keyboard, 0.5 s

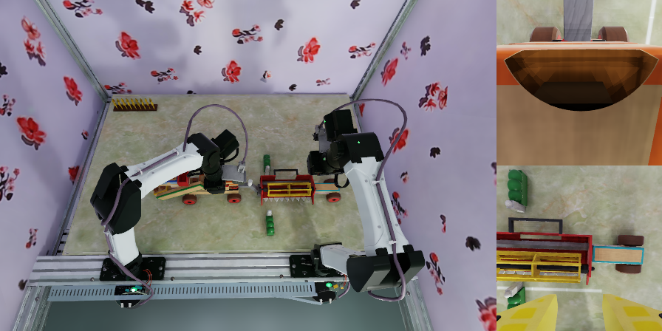R 229 681 373, -3 95 32, 100 0 9, 31. L -81 825 378, 12 99 0, 4 0 -100, 31. Camera 912, 2 88 48, 100 -2 0

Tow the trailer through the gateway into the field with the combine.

L> a58 s1 x31
